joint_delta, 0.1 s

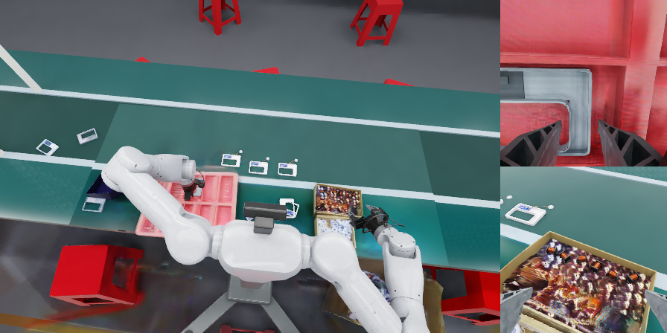R joints 6 49 -32 -119 50 8 33, 254 -410 179, 75 28 -59, 36 -93 1, 82. L joints -27 -39 79 -104 -43 20 -27, 302 340 30, -2 2 -100, -100 -7 2, 27. Camera -152 30 1266, 46 3 -89, 10 -99 2

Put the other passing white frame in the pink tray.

L463506513480503508485501
